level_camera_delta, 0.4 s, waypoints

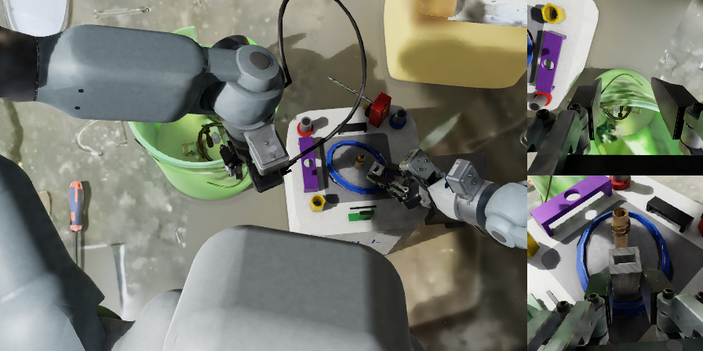R 210 1169 405, -62 64 45, 59 0 81, 22. L -18 1030 359, 2 100 -3, -91 0 -42, 42. Camera 1450, 0 95 32, 100 0 0

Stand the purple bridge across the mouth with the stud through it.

R499494500500504500478 L500500500500500500499
